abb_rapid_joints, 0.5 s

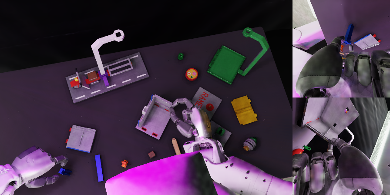R joints 10 -39 37 100 -94 -59 -13, 416 -110 93, 69 65 -32, -68 73 0, 4, tips -43 -88 194, -42 -98 194, -28 -77 98, -6 -78 91, 12 -85 82. L joints 111 -95 -46 108 -120 -6 35, 283 298 95, -12 -23 -97, 83 -56 3, 30, tips -47 77 196, -46 115 196, -26 79 99, -6 81 93, 13 87 83. Camera 172 34 1059, 29 -6 -96, -21 -98 0
T_ROB_R: MoveAbsJ [10.2,-39.1,37.0,100.1,-94.0,-58.6,-12.5], vmax, fine, tool0;
T_ROB_R: g_MoveTo 4.5;
T_ROB_R: Set_thumb [-42.6,-87.7,194.4];
T_ROB_R: Set_index [-42.2,-97.7,193.5];
T_ROB_R: Set_middle [-28.0,-77.2,98.1];
T_ROB_R: Set_ring [-6.4,-77.7,91.5];
T_ROB_R: Set_little [12.3,-84.8,81.8];
T_ROB_L: MoveAbsJ [110.9,-94.5,-46.5,107.7,-119.9,-5.9,35.0], vmax, fine, tool0;
T_ROB_L: g_MoveTo 29.8;
T_ROB_L: Set_thumb [-47.2,77.5,196.1];
T_ROB_L: Set_index [-46.4,115.2,195.8];
T_ROB_L: Set_middle [-26.2,79.1,99.1];
T_ROB_L: Set_ring [-6.0,81.3,93.4];
T_ROB_L: Set_little [12.8,86.6,83.1];

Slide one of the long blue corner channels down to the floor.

T_ROB_R: g_MoveTo 0.0;
T_ROB_R: Set_thumb [-42.8,-87.3,194.6];
T_ROB_R: Set_index [-42.2,-97.8,193.6];
T_ROB_L: MoveAbsJ [109.7,-92.8,-48.3,107.5,-119.8,-8.3,32.6], vmax, fine, tool0;
T_ROB_L: g_MoveTo 10.9;
T_ROB_L: Set_thumb [-43.7,84.4,193.4];
T_ROB_L: Set_index [-44.1,108.5,193.5];
